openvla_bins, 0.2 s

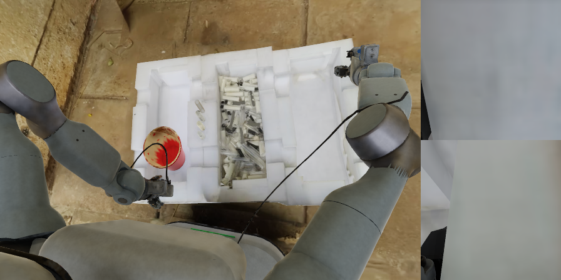R 523 -285 972, 16 -38 91, 98 -5 -19, 56. L -188 213 997, 17 26 95, 1 96 -27, 77. Camera 1110, -21 -24 -95

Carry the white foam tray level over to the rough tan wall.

125 125 117 128 128 128 38 126 124 117 128 128 128 92
